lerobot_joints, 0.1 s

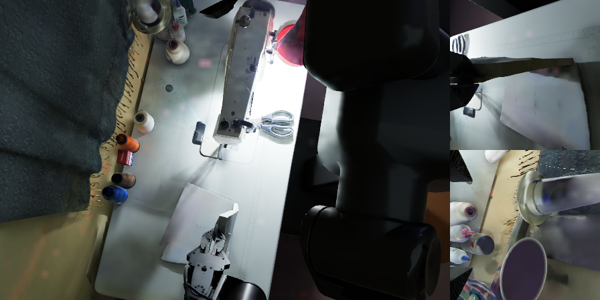R joints 31 -9 -22 -129 -1 36 37, 370 -322 258, 77 25 -59, 30 -95 -1, 103. L joints 37 38 17 -119 160 -1 80, 196 290 197, -2 -51 -86, 100 1 -3, 9. Camera 185 208 1141, 3 -15 -99, -98 -20 0
{"right_j1.pos": 31.0, "right_j2.pos": -9.5, "right_j3.pos": -22.2, "right_j4.pos": -128.8, "right_j5.pos": -1.1, "right_j6.pos": 36.5, "right_j7.pos": 37.0, "right_grip.pos": 100, "left_j1.pos": 37.3, "left_j2.pos": 37.7, "left_j3.pos": 16.6, "left_j4.pos": -119.1, "left_j5.pos": 159.5, "left_j6.pos": -1.4, "left_j7.pos": 79.5, "left_grip.pos": 9}

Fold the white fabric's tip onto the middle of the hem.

{"right_j1.pos": 31.0, "right_j2.pos": -9.5, "right_j3.pos": -22.2, "right_j4.pos": -128.8, "right_j5.pos": -1.1, "right_j6.pos": 36.5, "right_j7.pos": 37.0, "right_grip.pos": 100, "left_j1.pos": 28.3, "left_j2.pos": 42.2, "left_j3.pos": 8.2, "left_j4.pos": -115.8, "left_j5.pos": 160.8, "left_j6.pos": -11.0, "left_j7.pos": 78.4, "left_grip.pos": 0}
